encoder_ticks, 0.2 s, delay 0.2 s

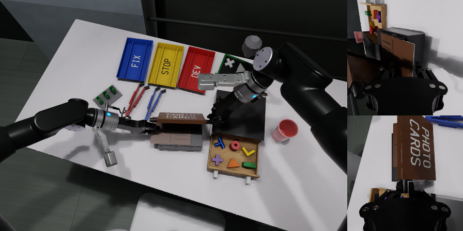R joints 95 25 -107 -65 48 18 75, 439 -63 155, -31 42 -85, 95 19 -25, 12. L joints -66 70 98 -100 42 -34 0, 382 125 67, 19 -79 -59, -13 57 -81, 39. Camera 151 -11 855, 36 9 -93, 24 -97 0
3134,2334,830,1306,2589,2252,2899,12,1302,2849,3160,910,2522,1662,2046,39

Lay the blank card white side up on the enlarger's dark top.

3133,2334,829,1306,2587,2253,2892,10,1423,2744,3171,1153,2689,1649,2518,26
